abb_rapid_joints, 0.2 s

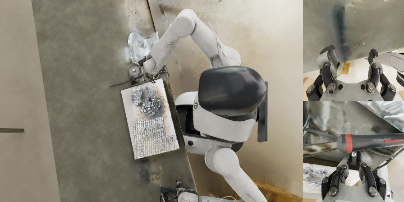R joints 36 -61 -68 -103 123 36 -7, 373 -241 14, 0 0 -100, -77 -64 -1, 11. L joints 160 -49 -155 -132 15 -3 -76, 139 480 103, 14 -2 -99, 4 -100 2, 77. Camera 326 157 1356, 3 -16 -99, -99 -12 -1
T_ROB_R: MoveAbsJ [35.9,-60.7,-67.6,-102.7,122.8,36.3,-6.9], vmax, fine, tool0;
T_ROB_R: g_MoveTo 11.3;
T_ROB_L: MoveAbsJ [159.7,-49.0,-154.9,-132.1,14.9,-2.9,-75.8], vmax, fine, tool0;
T_ROB_L: g_MoveTo 76.9;

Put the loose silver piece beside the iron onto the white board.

T_ROB_R: MoveAbsJ [37.7,-60.3,-67.7,-103.8,123.3,37.1,-7.0], vmax, fine, tool0;
T_ROB_R: g_MoveTo 8.0;
T_ROB_L: MoveAbsJ [159.2,-47.7,-153.8,-131.1,13.8,1.1,-76.9], vmax, fine, tool0;
T_ROB_L: g_MoveTo 52.0;
